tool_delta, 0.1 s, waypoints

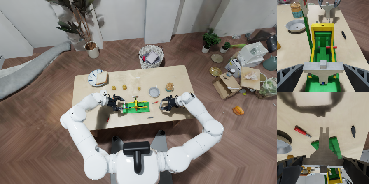R 204 1178 457, -69 71 9, -24 -11 -96, 65. L -127 1167 452, 81 58 6, 7 0 -100, 65. Camera 1289, 0 90 44, 100 0 0

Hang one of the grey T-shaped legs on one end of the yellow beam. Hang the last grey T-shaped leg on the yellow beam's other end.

R447509527495500488459 L501498502501501500459
